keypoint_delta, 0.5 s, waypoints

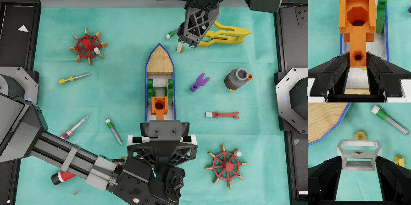R 86 547 308, -23 97 8, 34 1 94, 39. L 11 549 45, -3 71 71, 100 3 1, 18. Camera 687, -1 98 19, 100 1 0

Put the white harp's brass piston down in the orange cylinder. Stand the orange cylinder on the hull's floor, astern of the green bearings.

R500500500505500515494500485 L503569494490499499520502499
